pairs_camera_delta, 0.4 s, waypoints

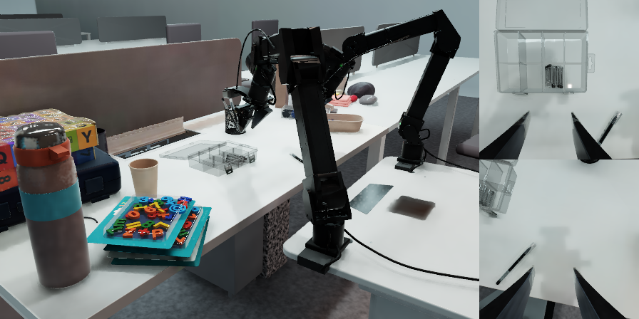R 234 -155 1327, -44 74 51, 43 -32 84, 48. L 25 -97 1202, -26 80 54, 63 -28 72, 49. Camera 465, 0 -93 -36

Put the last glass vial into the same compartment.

done
